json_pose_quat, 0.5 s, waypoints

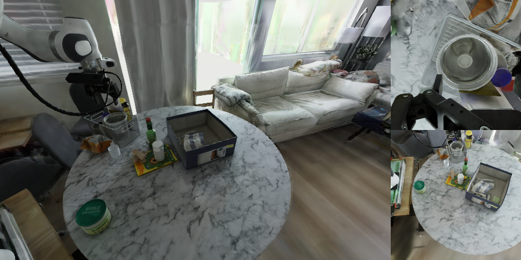R 558 231 228, 5 3 -100, -51 86 1, 88. Camera 229 -515 583, 67 46 -59, 58 -82 2
{"arm": {"position": [0.558, 0.231, 0.228], "rotation": [0.026, -0.261, 0.965, 0.010], "gripper": 0.088}}

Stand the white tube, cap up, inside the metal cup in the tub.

{"arm": {"position": [0.556, 0.229, 0.228], "rotation": [0.027, -0.260, 0.965, 0.008]}}
